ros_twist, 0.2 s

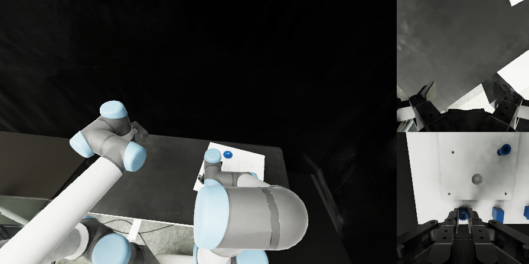R 359 -109 40, 0 0 -100, -27 -96 0, 13. L 336 247 307, 3 0 -100, -68 -74 -2, 85. Camera -127 -43 964, 70 1 -71, 3 -100 3

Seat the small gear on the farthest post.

right_twist: {linear: {x: 0.000, y: 0.000, z: 0.000}, angular: {x: 0.00, y: 0.00, z: 0.00}}
right_gripper: {position: 0.027}
left_twist: {linear: {x: 0.000, y: 0.000, z: 0.000}, angular: {x: 0.00, y: 0.00, z: 0.00}}
left_gripper: {position: 0.085}
